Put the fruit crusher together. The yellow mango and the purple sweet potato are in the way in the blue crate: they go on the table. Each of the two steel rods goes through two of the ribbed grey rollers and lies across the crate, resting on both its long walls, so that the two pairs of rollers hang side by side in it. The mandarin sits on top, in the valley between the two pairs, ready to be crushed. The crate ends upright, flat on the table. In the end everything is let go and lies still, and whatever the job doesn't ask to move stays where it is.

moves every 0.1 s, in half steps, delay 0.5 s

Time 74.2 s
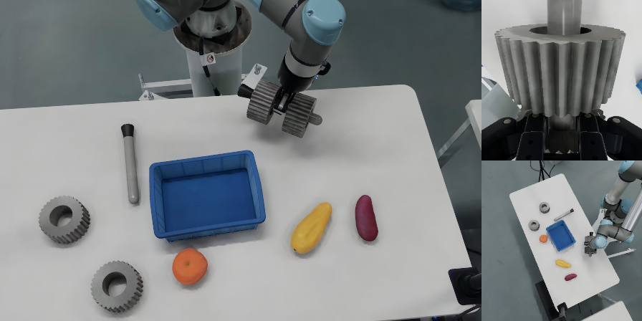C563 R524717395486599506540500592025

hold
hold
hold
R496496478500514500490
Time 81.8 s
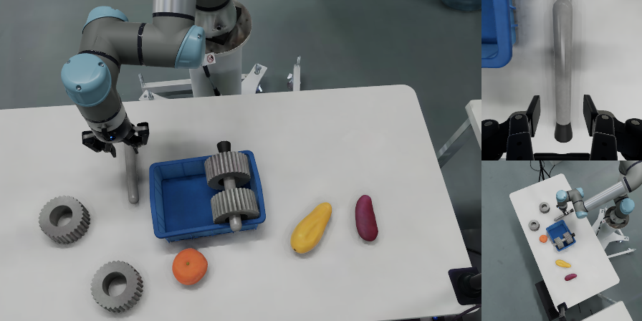C563 R434724367499600507598500518048

R501536502
R501534502
R501536502
R501536502
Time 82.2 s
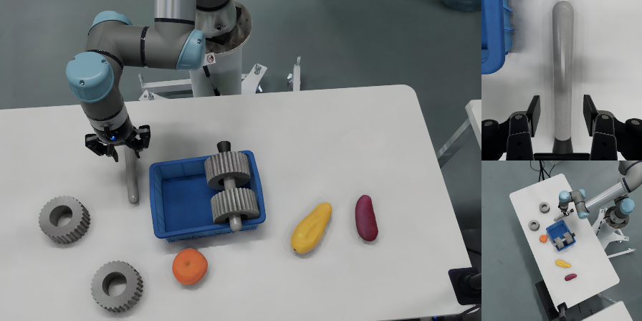C563 R434729367500600500598500519048

R501526502
R501518502
R501514502
R501510502500500500460
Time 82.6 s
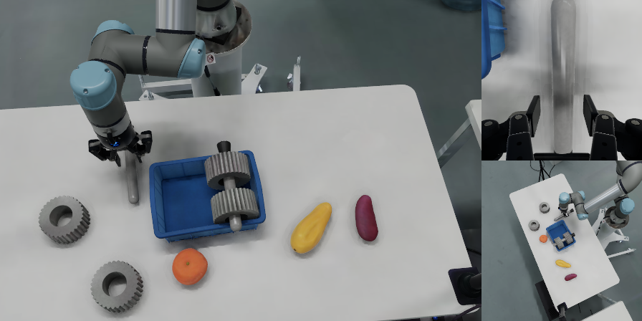C563 R434735367500600500598500519048

R501506502500500500460
R501502502500500500460
R500502500500500500470
R501502502500500500476
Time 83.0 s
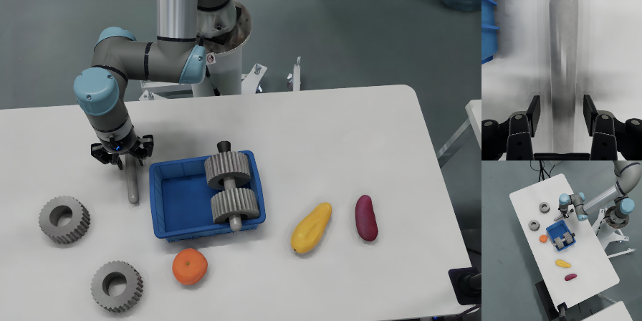C563 R434739367500600500598500519048

R501500502500500500476
R501488502500500500476
R501476502
R500466500
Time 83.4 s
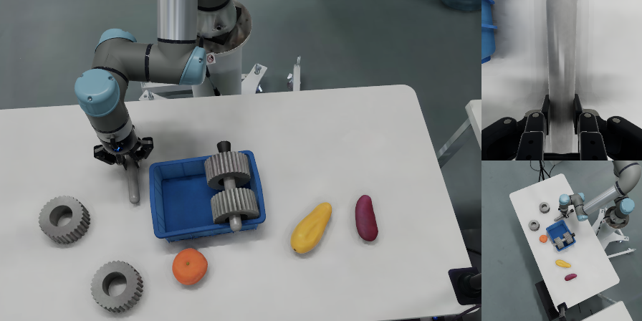C563 R434740367500600500598500519025

R501466497
R501466497
R501466497
R499464498
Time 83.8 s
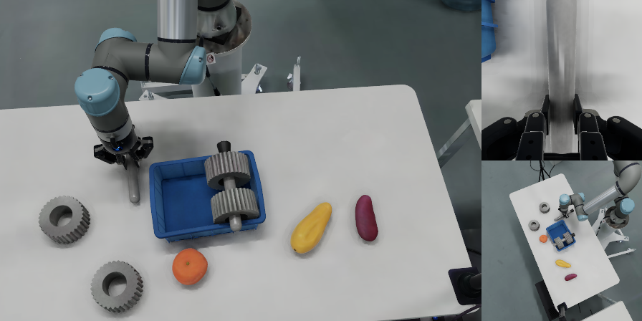C563 R434739367500600500598500519025

R499466498
R501472497483496495490
R501478497469494490490
R501480497457492486490
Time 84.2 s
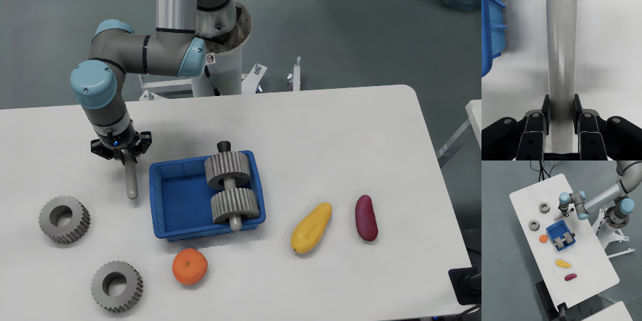C563 R434734367500600500598500519025

R501480497459492485490
R501482497457492486490
R501482497459492485490
R501482497457494486490
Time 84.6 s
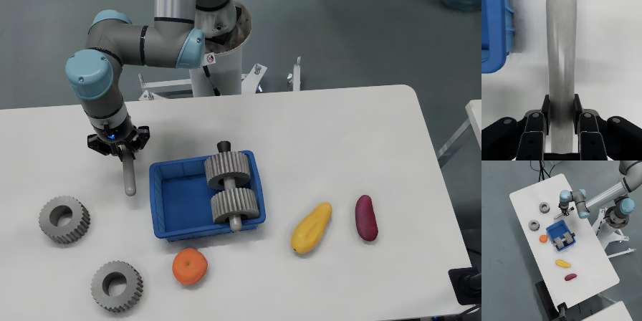C563 R434729367500600498598500519025

R501480497459492487490
R500490500474496492490
R500496500490498497490
hold
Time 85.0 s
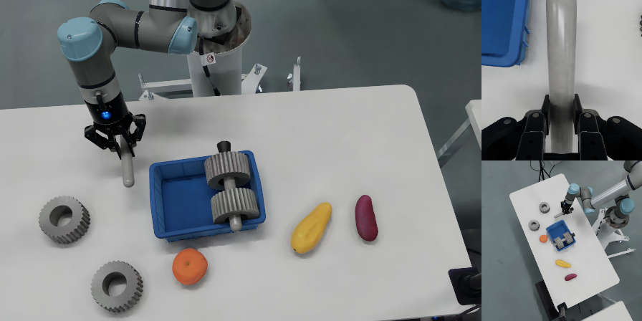C563 R435725366510595472597497525025

hold
hold
hold
R497492480494500496490
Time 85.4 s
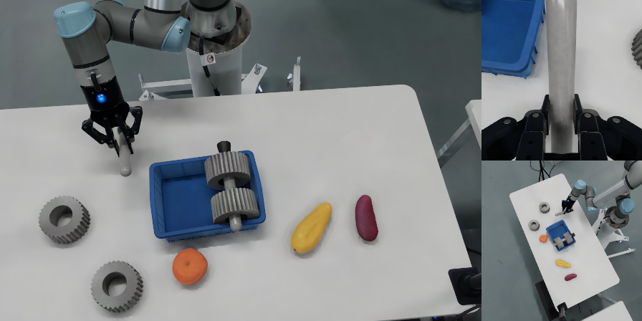C563 R435722366519584449595496530025

R482470426479500488490
R456438359459500481490
R428416315443498476490
R405412315434494475490
R393422347433488479490
R394444393440486485490
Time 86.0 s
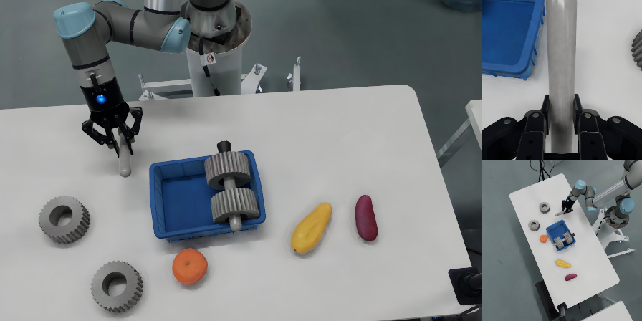C563 R434721363520583447595495530025

R410466439450486492490
R441488472467490497490
R472498493485496501490
R494500500
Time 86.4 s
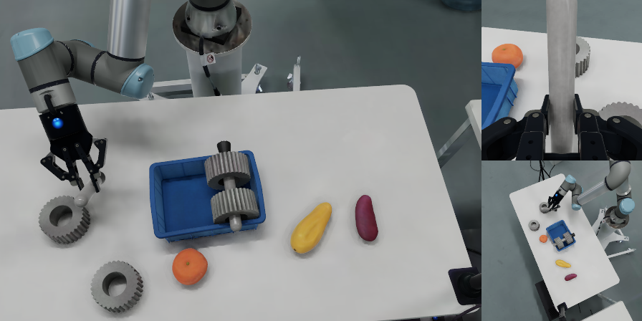C563 R424708336531560426594493533025

hold
hold
hold
hold
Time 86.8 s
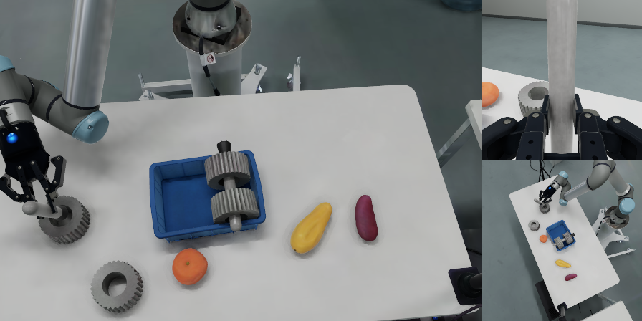C563 R407700321541530414590500543025

hold
hold
hold
hold
R498512501
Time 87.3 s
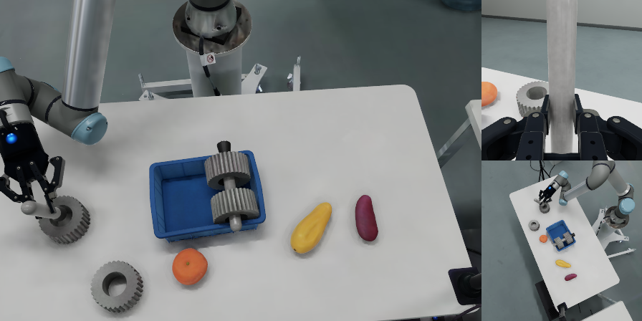C563 R406701321541529413591500542025

R498524501
R499536503
R497536503
R497534503
R497536503
R499536503
R499538503
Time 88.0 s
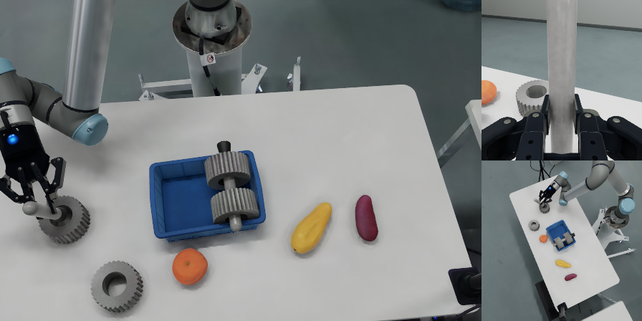C563 R406703321540529413591501542025

R499536503
R497536503
R496524501
R499518496515500505490
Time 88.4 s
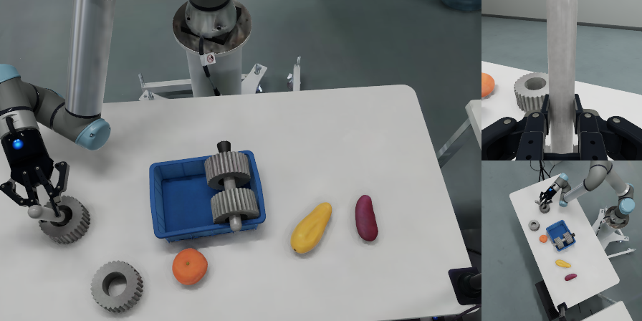C563 R406708321540529413591501542025

R504514492527500511490
R509510484535500515490
R513504476531498515490
R513502472528500513490
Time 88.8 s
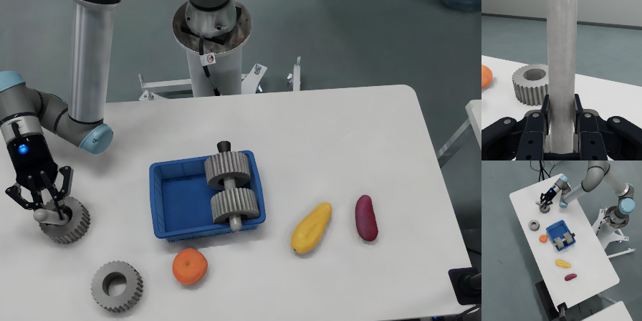C563 R406714322540529413591501542025

R514504474528500513490
R512506474528500513490
R513506476530498513490
R511508477530500513490
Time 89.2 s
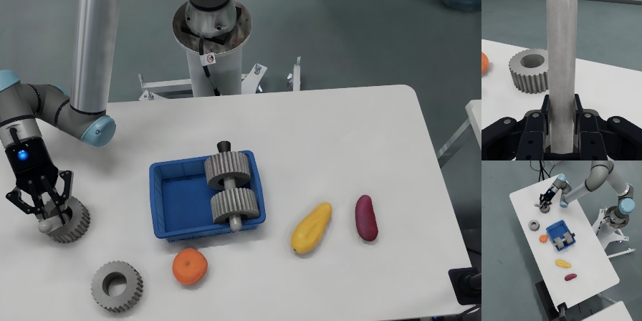C563 R407716320538545419591500542025

R511508477530500513490
R511510477529500515490
R510510480529500515490
R510510481528500513490
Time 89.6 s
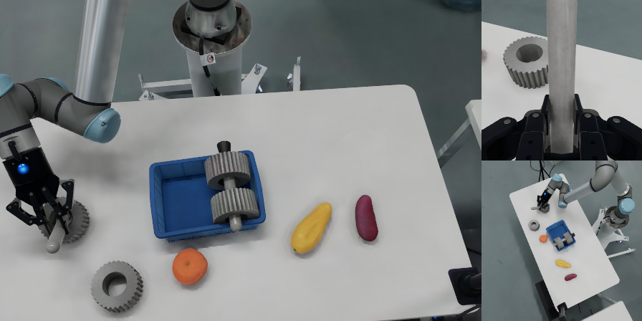C563 R409717315534562429590500543025

R508510482528500513490
R512512479528500513490
R513516476528500513490
R508514482517500507490
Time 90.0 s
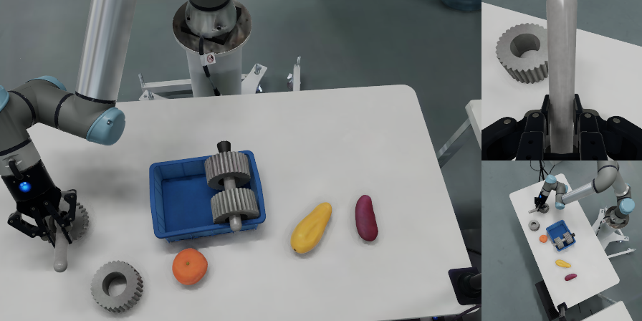C563 R411718311527577442590500543025

R507516485517500507490
R507518485520500510490
R510524480528500513490
R512524479528500513490
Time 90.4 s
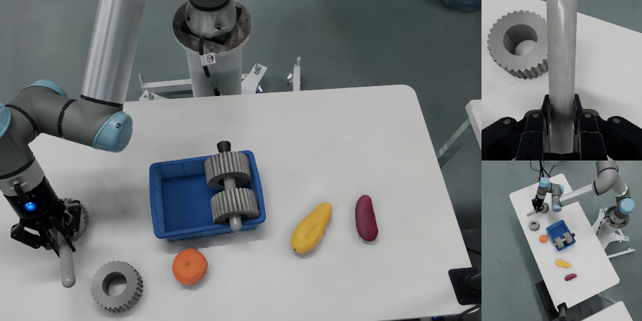C563 R412719308521587455590500543025

R511522477520500508490
R513522476513500506490
R513522476510500503490
R513522476510500503490
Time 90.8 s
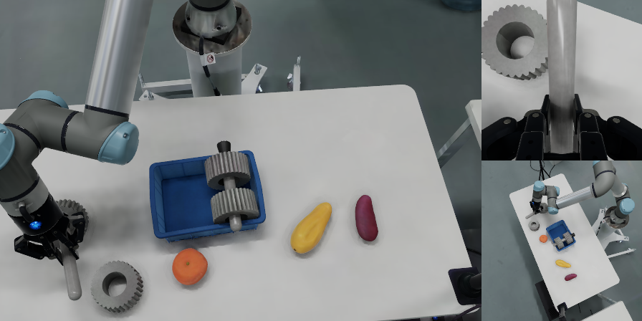C563 R414721305516593467590500543025

R502518495502500499490
R493516515492500496490
R490512525490500495490
R487500524492500496490
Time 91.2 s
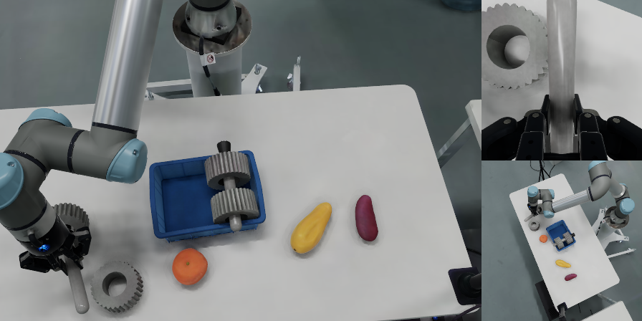C563 R416725300509598480590500543025

R488496526495500498490
R485492529
R485492529495502498490
R485494531495502498490
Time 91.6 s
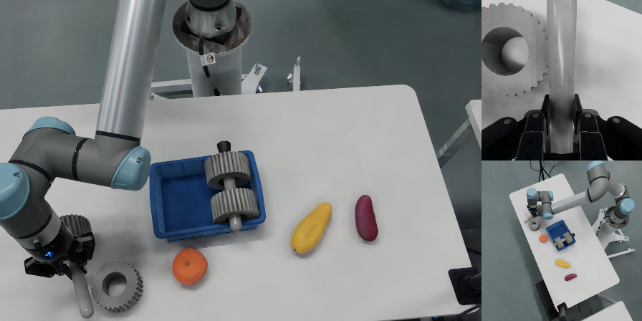C563 R416728300510597480590500543025

R488498526
R493486515505500502490
R496476506515500505490
R498466501520500508490
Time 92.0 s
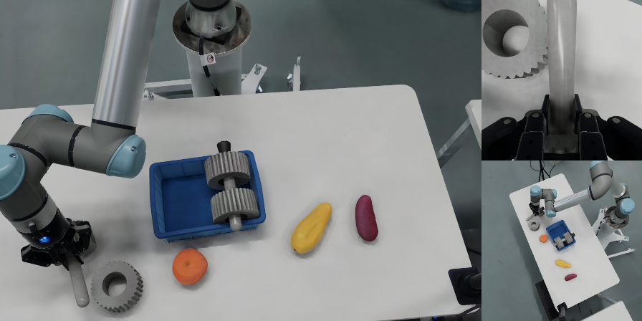C563 R414727304511597476590500543025

R500466500520500508490
R500468500520500510490
R501472502520500510490
R500472500520500510490
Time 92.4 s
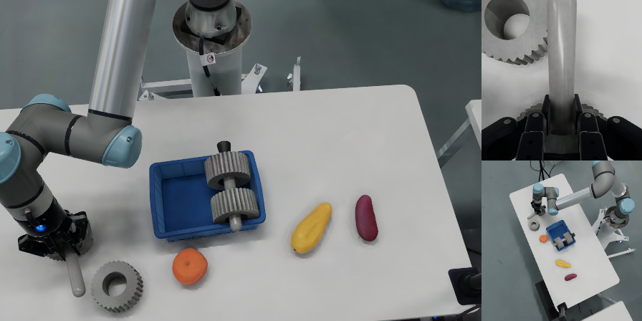C563 R412726309511597477591500543025

R498472501519492519490
R498472501521486529490
R500484500512488523490
R500482500512488523490
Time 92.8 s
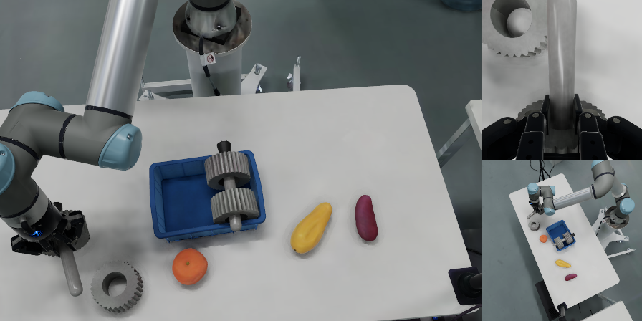C563 R412719309505599489590500543025

R498480501516486526490
R500480500514488522490
R500494500506494511490
R500506500
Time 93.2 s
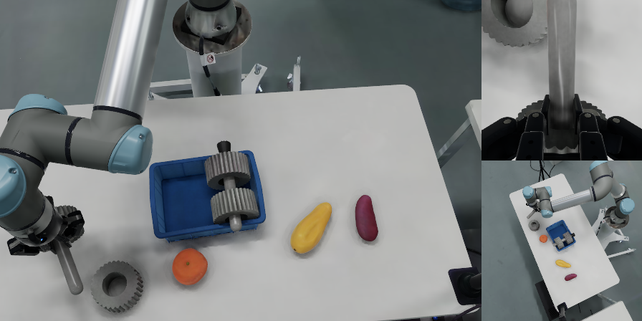C563 R411714309495600500588505547025

R500506500
hold
hold
hold
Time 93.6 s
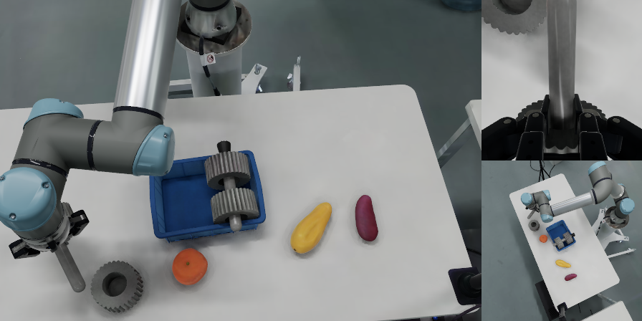C563 R411709309479597507583514554025

R500488500510492509490
R498476501520482520490
R498480501517484517490
R498482501517484517490
R499478503519482519490
R498480501517484517490
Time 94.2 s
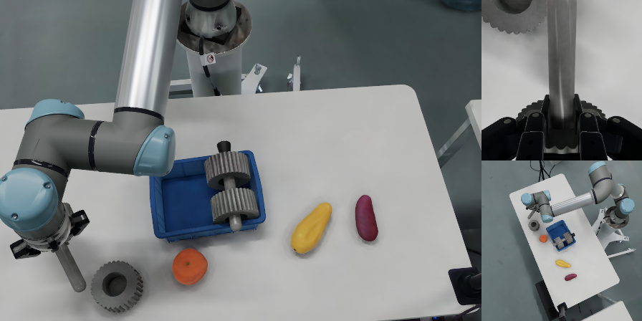C563 R411710309478597508582514555025

R498494501507494508490
hold
hold
hold
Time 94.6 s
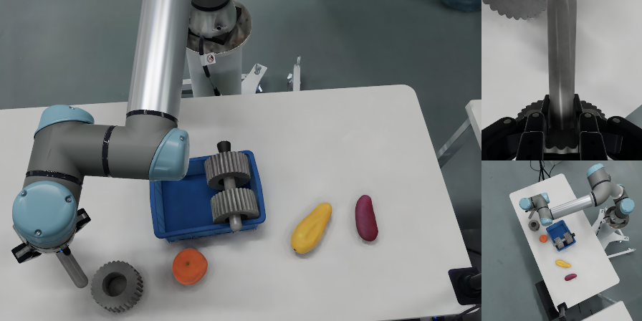C563 R411706309468594514576516563025

hold
hold
R501504502506496504490
R505508502516490515490
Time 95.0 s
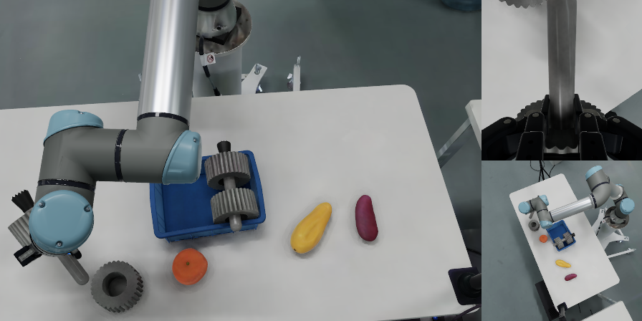C563 R411704309460590518570517569025

R512512498532478529490
R519508489545468543490
R527500474555456553490
R538490452556448556490
R551484435554444555490
R560482425547446549490
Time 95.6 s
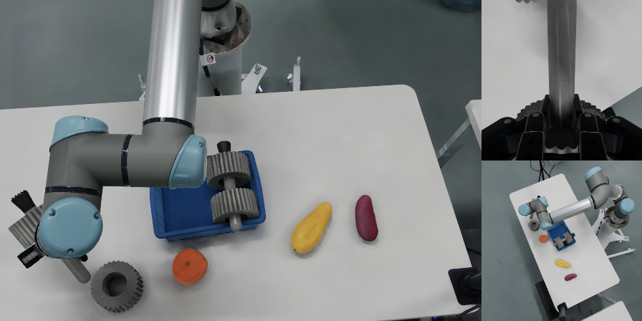C563 R411705310454586522566517573025

R560486430537454540490
R544492450523470524490
R521496476510486511490
R506500494
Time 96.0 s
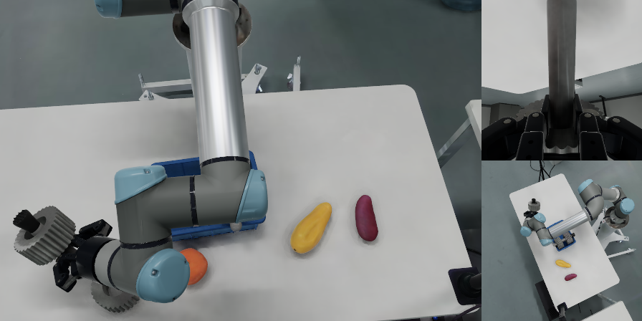C563 R416704304423556529539506592025

hold
hold
hold
hold
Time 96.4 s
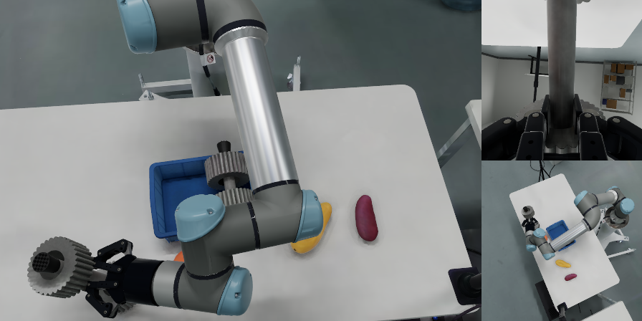C563 R426702293407532516514491599025

R503512501
R504524501
R505532502
R504534501
R505534502
R504534501
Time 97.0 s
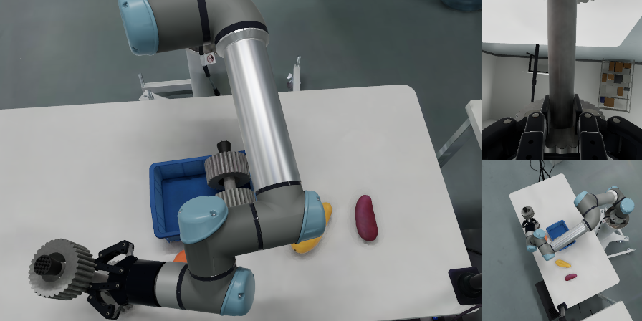C563 R426702293406531515513491599025

R505532502
R505534502
R507534502
R505534502
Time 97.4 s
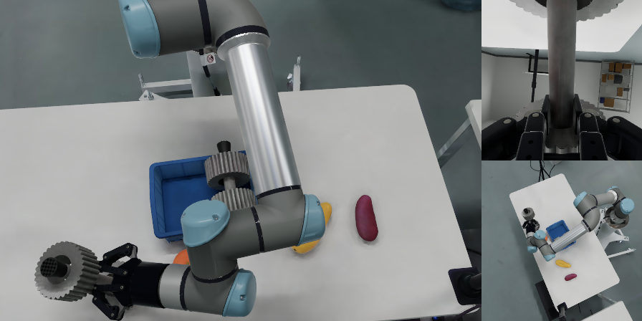C563 R427706293406531515513491599025

R500524500503500490490
R494516500503500480490
R489510500503498473490
R490510501503498473490
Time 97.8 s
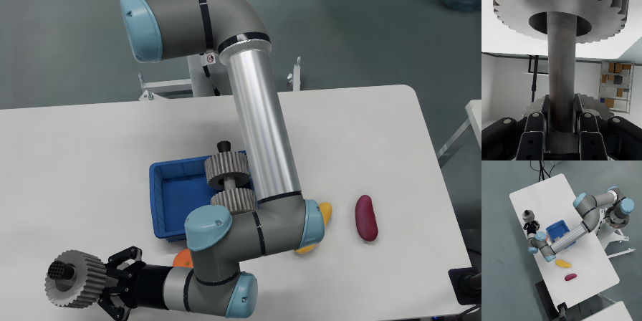C563 R427712293406531515513491599025

R483508500502494470490
R478506499501492466490
R474502499499490462490
R476504498499492462490
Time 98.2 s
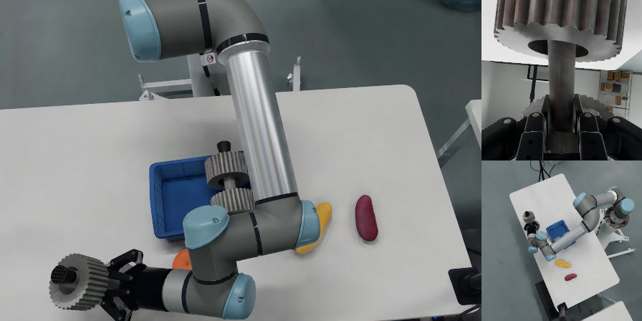C563 R428717292409538515512489599025

R471506497499492462490
R471508497497492463490
R477506500499494473490
R478508499498494471490
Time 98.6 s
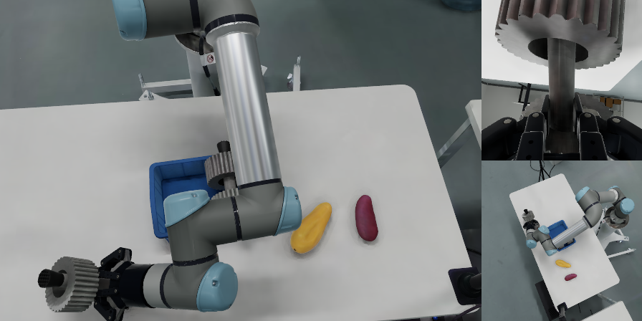C563 R425719292416552513506487599025

R476510498499494466490
R481510500498496471490
R481510500498496471490
R480510499497494467490
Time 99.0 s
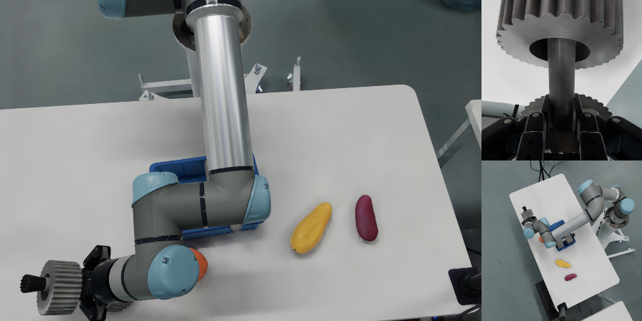C563 R420719291431572507497488599025

R475516496496494459490
R478516497495494463490
R478518497494496466490
R476518498494496466490
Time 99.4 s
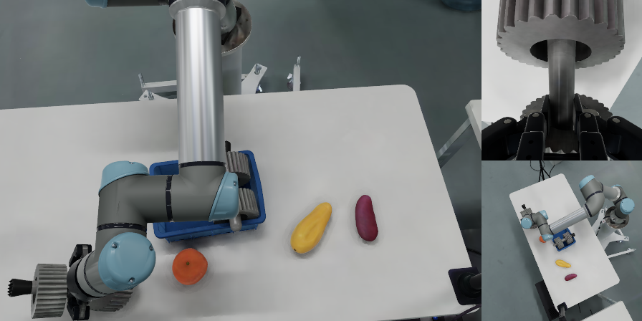C563 R416720290445584504491490599024

R478520497498498465490
R480520497501500466490
R480518499505500466490
R480518499506500468490
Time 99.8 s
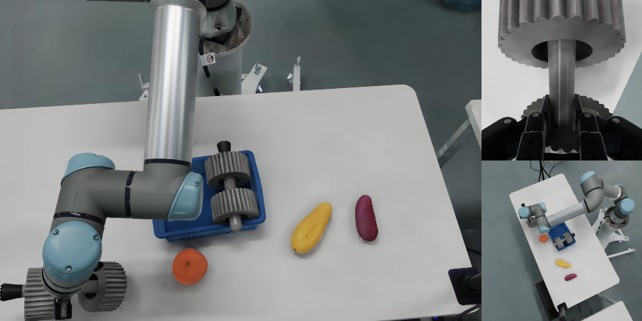C563 R412723290465594499486496599025

R476516498504500482490
R471514497
R469514496499500503490
R473510497
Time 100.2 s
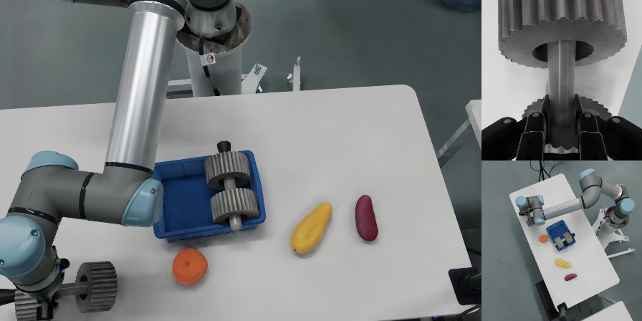C563 R408725289484599497485500599025

R496502499498500507490
R517494505500500511490
R530488506498500513490
R527484503497500510490
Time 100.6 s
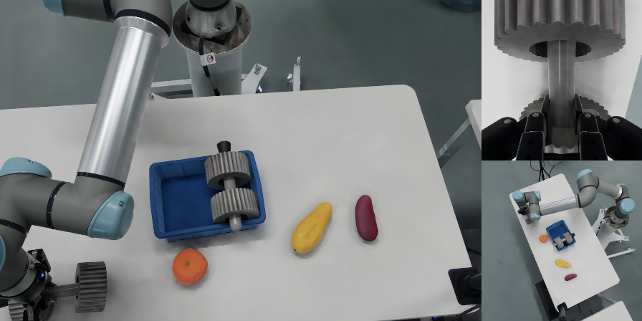C563 R404729288497600500485500599025

R525488504498500505490
R525492504
R527492503
R520494501
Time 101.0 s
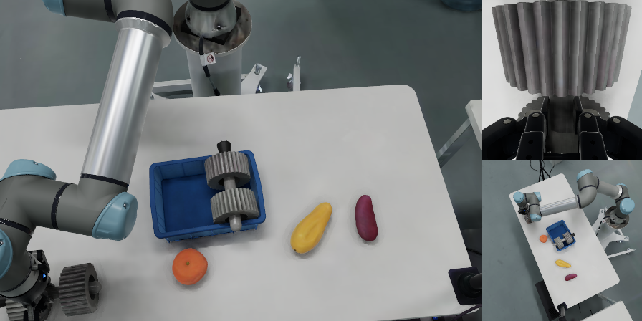C563 R404730289492600500484499599025

R511482500499500498490
R503470501500500494490
R502460499501500491490
R497470499500502494490
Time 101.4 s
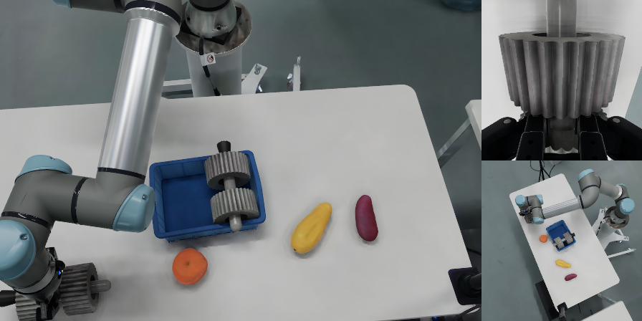C563 R409729289489599499484500599025

R497472499500502494490
R499474503500500489490
R498464501502500487490
R500468500504500486490
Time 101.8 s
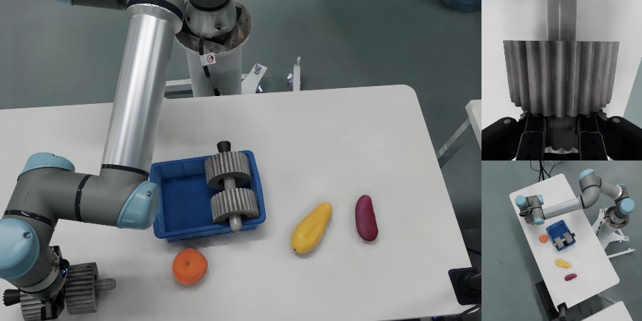C563 R411727290491600499484499599025

R498480501501500491490
R498492501
hold
R497492499
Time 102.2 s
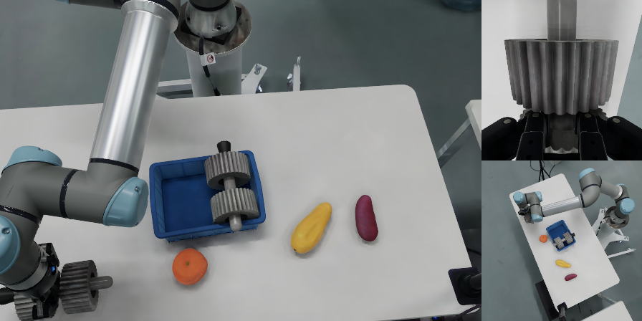C563 R411721290497600499485500599025

R498494501
R498494501
R498496501
R500496500
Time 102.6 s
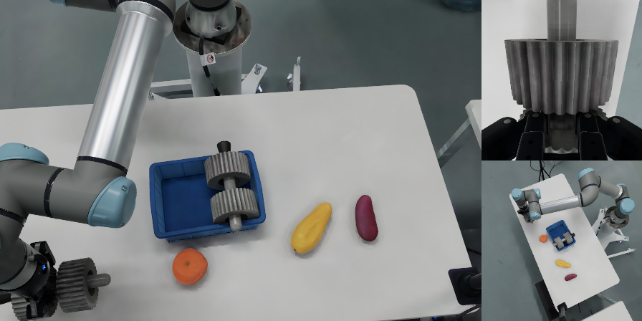C563 R411718290502600501484500599025

hold
hold
hold
hold
